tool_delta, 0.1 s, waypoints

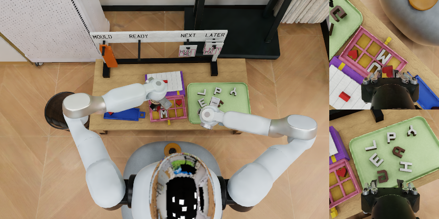R 231 1286 367, 12 95 29, 93 0 -37, 59. L -46 1285 404, 0 100 1, -72 1 -70, 33. Camera 1584, -1 96 29, 100 1 0

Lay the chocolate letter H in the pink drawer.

R505550513497503510504 L542457500500501504489
